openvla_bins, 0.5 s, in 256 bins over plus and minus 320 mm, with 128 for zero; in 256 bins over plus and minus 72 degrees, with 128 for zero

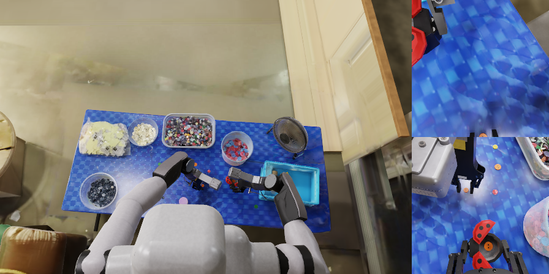R 134 211 1314, -54 11 83, 32 -89 33, 52. L -16 241 1408, 30 49 82, -49 82 -31, 26. Camera 1419, 1 -34 -94

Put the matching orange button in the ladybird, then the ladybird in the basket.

128 128 128 128 128 128 39 128 128 129 128 127 128 61
